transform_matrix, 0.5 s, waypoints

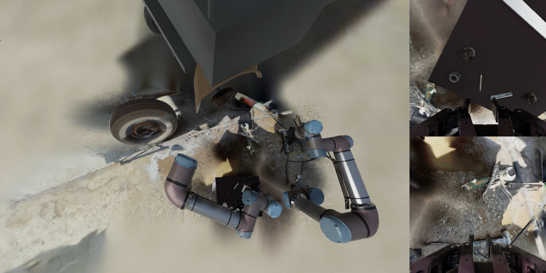R 372 -255 301, 0 1 -100, 100 -3 0, 24. L 50 23 275, 34 26 -91, -62 79 -1, 41. Camera 90 299 1480, 22 1 -97, 5 -100 0
right matrix: 0.031 1.000 -0.004 0.372 0.999 -0.031 0.005 -0.255 0.005 -0.004 -1.000 0.301; gripper: 0.024
left matrix: -0.713 -0.616 0.336 0.050 -0.560 0.788 0.257 0.023 -0.423 -0.005 -0.906 0.275; gripper: 0.041

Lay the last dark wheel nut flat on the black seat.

left matrix: -0.433 -0.851 0.298 0.223 -0.703 0.525 0.479 0.076 -0.564 -0.002 -0.826 0.215; gripper: 0.040
